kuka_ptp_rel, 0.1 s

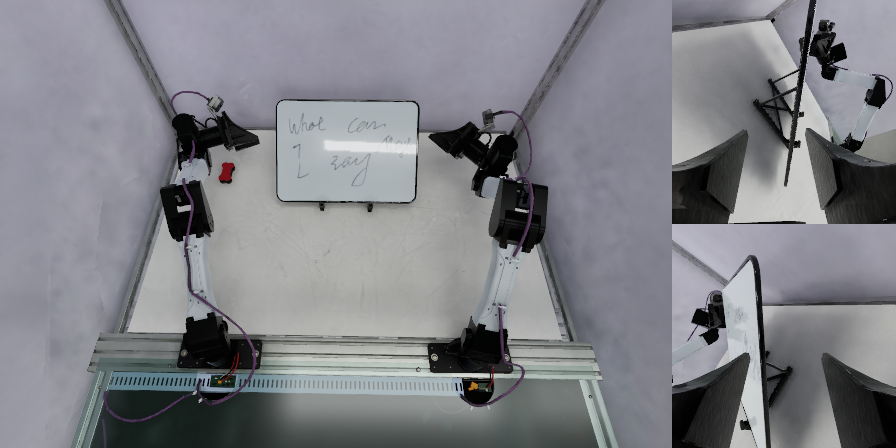R joints -12 137 89 57 -54 54, 595 -269 150, 73 68 8, 51 -46 -73, 69. L joints 14 163 134 40 83 -67, 605 279 126, 36 -93 2, -52 -18 83, 55. Camera -173 23 949, 50 0 -86, 1 -100 0

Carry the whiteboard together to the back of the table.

R: PTP_REL {A1 -0.09, A2 -0.03, A3 -0.07, A4 0.05, A5 -0.09, A6 0.02}
R: GRIP(70.2)
L: PTP_REL {A1 0.00, A2 0.06, A3 0.00, A4 0.08, A5 -0.01, A6 -0.08}
L: GRIP(56.4)
